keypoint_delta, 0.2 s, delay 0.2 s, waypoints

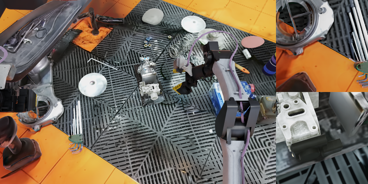R 164 760 515, -77 63 10, 10 -3 99, 85. L -367 548 298, 3 90 44, 100 -2 -3, 94. Camera 854, 0 86 51, 100 0 0

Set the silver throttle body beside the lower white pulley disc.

R495504497494488496491497488
